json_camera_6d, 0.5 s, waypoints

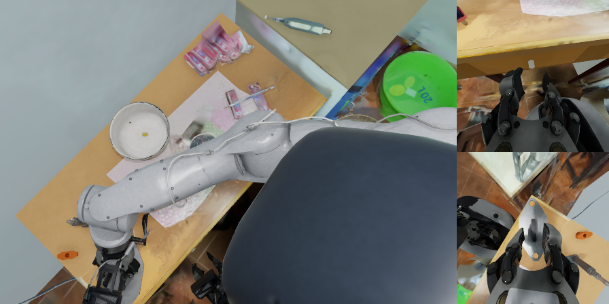R -254 297 829, -12 79 60, -98 -17 3, 36. L -70 303 992, -58 -60 55, 77 -63 13, 35. Camera 1087, 0 -20 -98
{"right": {"position": [-0.254, 0.297, 0.829], "rotation": [-0.129, 0.589, -0.797, -0.985, -0.169, 0.034], "gripper": 0.036}, "left": {"position": [-0.070, 0.303, 0.992], "rotation": [-0.266, -0.499, -0.824, 0.769, -0.626, 0.130], "gripper": 0.035}}

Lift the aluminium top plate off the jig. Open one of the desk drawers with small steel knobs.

{"right": {"position": [-0.255, 0.304, 0.870], "rotation": [-0.120, 0.591, -0.797, -0.986, -0.162, 0.029], "gripper": 0.000}, "left": {"position": [-0.092, 0.285, 1.013], "rotation": [-0.267, -0.499, -0.824, 0.769, -0.626, 0.130], "gripper": 0.036}}
